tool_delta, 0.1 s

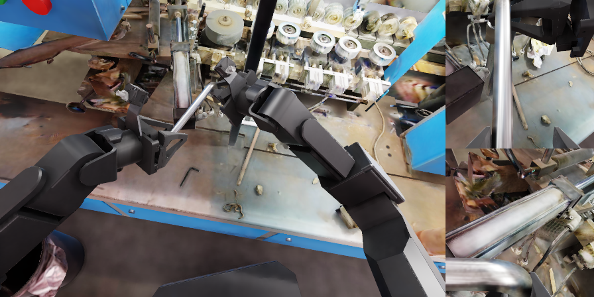R 23 423 358, -65 45 61, 55 -27 79, 15. L -55 414 234, 69 46 56, 71 -29 -64, 41. Camera 766, 8 89 44, 100 -9 0

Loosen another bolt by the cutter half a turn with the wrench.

R500500500500500500485 L499493502491502487501
